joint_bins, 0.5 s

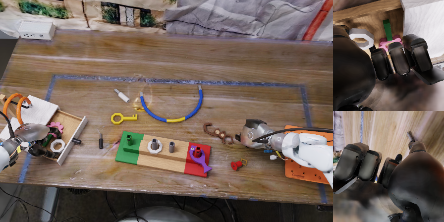R joints -50 -62 -13 -101 -94 45 -10, 533 -296 54, 46 -20 -87, -40 -92 0, 27, tips 0 -143 243, -1 -180 243, 9 -146 145, 33 -145 138, 48 -147 128. L joints 82 57 -12 -92 28 -20 -20, 455 402 29, 2 -26 -97, 100 8 0, 48, tips -41 141 234, -40 201 233, -13 155 133, 7 158 128, 24 168 121. Camera -8 -32 1105, 51 4 -86, 8 -100 0

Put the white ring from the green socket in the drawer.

128 128 128 128 128 128 128 79 128 128 128 128 128 128 128 128 128 128 128 128 128 128 128 123 127 134 131 131 128 130 0 128 128 128 128 128 128 128 128 128 128 128 128 128 128 128
